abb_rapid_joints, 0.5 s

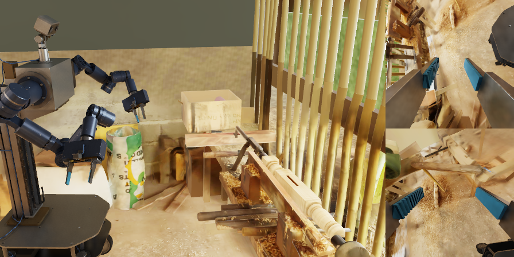R joints 134 -107 88 95 -78 -121 -117, 397 -609 267, -2 -75 -66, -97 18 -17, 88. L joints -122 -44 148 -129 -47 58 41, 502 236 228, 32 -59 -74, -85 16 -50, 43. Torso joints 552. Base. Head 0 30. Camera 842 -1806 914, -1 94 -34, 100 2 0
T_ROB_R: MoveAbsJ [134.4,-106.8,87.9,94.7,-77.8,-121.4,-117.1], vmax, fine, tool0;
T_ROB_R: g_MoveTo 87.7;
T_ROB_L: MoveAbsJ [-122.2,-43.7,147.8,-128.6,-47.5,58.4,40.6], vmax, fine, tool0;
T_ROB_L: g_MoveTo 42.6;
Set_torso [551.5];
Set_base [0.0,0.0,0.0];
Set_head [0.0,30.0];

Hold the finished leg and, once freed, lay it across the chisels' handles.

T_ROB_R: g_MoveTo 86.3;
T_ROB_L: g_MoveTo 42.0;
Set_base [25.2,-4.8,0.9];
